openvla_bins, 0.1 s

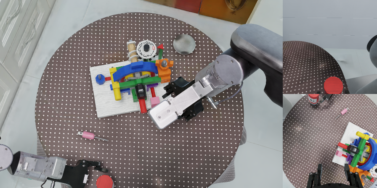R 78 23 893, -39 32 86, -57 -82 5, 50. L -107 223 988, 86 31 40, -19 93 -31, 57. Camera 1075, 0 -32 -95

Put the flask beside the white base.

128 128 128 128 128 128 187 130 129 129 128 128 128 211
